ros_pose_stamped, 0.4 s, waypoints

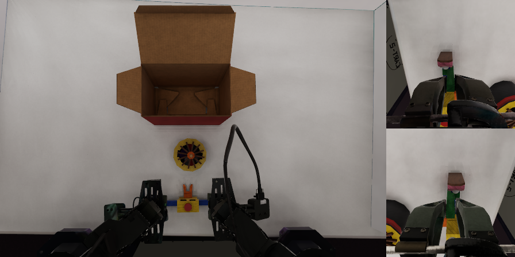R 147 -71 59, 1 14 -99, -100 -1 -1, 12. L 146 71 55, 1 -15 -99, 100 1 1, 12. Camera 298 -4 854, 7 -1 -100, -1 -100 1
right_pose: {position: {x: 0.1472, y: -0.0711, z: 0.0592}, orientation: {x: -0.709, y: 0.702, z: 0.047, w: 0.052}}
right_gripper: {position: 0.0116}
left_pose: {position: {x: 0.1457, y: 0.0710, z: 0.0554}, orientation: {x: 0.702, y: 0.708, z: -0.050, w: 0.054}}
left_gripper: {position: 0.0119}

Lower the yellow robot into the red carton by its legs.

right_pose: {position: {x: 0.1449, y: -0.0827, z: 0.0827}, orientation: {x: -0.704, y: 0.708, z: 0.045, w: 0.030}}
right_gripper: {position: 0.0000}
left_pose: {position: {x: 0.1501, y: 0.0705, z: 0.0891}, orientation: {x: 0.702, y: 0.708, z: -0.050, w: 0.055}}
left_gripper: {position: 0.0000}
